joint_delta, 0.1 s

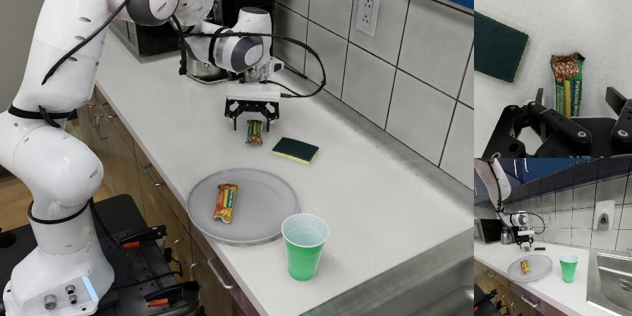R joints 22 29 3 -111 -2 138 -35, 562 260 27, -2 -1 -100, -85 53 1, 88. Camera -30 -799 818, 37 72 -59, 89 -46 -1

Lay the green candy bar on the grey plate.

R502529499513499527507460
